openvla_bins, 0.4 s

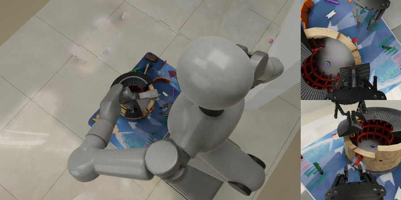R 65 59 1381, -94 14 32, -4 -95 30, 25. L -66 40 1321, 25 22 94, 28 91 -29, 7. Camera 1431, 0 -30 -95

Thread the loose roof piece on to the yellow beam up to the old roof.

128 128 128 128 128 128 90 120 130 128 127 134 148 7
